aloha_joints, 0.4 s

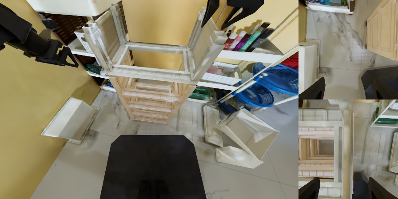R joints 65 143 -87 -115 -116 -86 66, 548 -175 833, 36 -1 -93, -14 -99 -4, 60. L joints 94 -74 -95 115 91 33 -69, 523 366 706, 34 -4 -94, -13 -99 -1, 59. Torso joints 240. Base. Camera 217 24 937, 50 0 -87, 1 -100 0
[1.647, -1.294, -1.650, 2.001, 1.589, 0.577, -1.212, 0.59, 1.136, 2.493, -1.512, -2.008, -2.024, -1.498, 1.151, 0.60, 0.240, 0.000, 0.000, 0.000]

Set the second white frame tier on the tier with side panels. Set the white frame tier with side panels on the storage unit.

[1.647, -1.294, -1.650, 2.001, 1.589, 0.577, -1.212, 0.60, 0.969, 2.369, -1.440, -2.085, -2.042, -1.432, 1.238, 0.60, 0.240, 0.000, 0.000, 0.001]
